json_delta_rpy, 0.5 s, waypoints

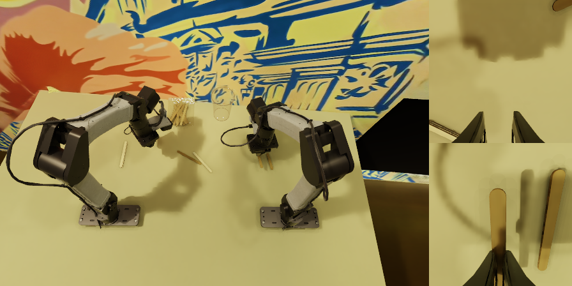R 237 -216 50, -5 -1 -100, 15 -99 0, 8. L 258 197 80, 2 -3 -100, -80 -61 0, 23. Camera -192 -32 925, 47 -2 -88, 1 -100 2

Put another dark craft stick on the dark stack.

{"right": {"position": {"x": 7.6, "y": -26.0, "z": -6.0}, "rotation": {"roll": 0.0, "pitch": -2.6, "yaw": 1.7}, "grip": 0.06}, "left": {"position": {"x": -9.5, "y": -62.8, "z": 14.7}, "rotation": {"roll": -0.2, "pitch": -0.5, "yaw": -23.9}, "grip": 0.24}}
